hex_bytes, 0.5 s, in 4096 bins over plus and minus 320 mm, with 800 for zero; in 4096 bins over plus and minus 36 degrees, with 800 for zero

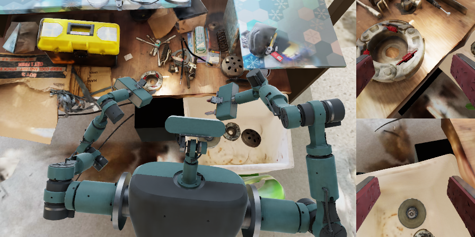R 151 1028 437, -63 77 10, 16 0 99, 56. L -129 1014 529, 49 67 55, 74 1 -67, 63. Camera 1100, 1 94 35, 100 -1 0

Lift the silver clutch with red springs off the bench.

A1782885B8E97B36F856880380A7FD7F77FC80346B
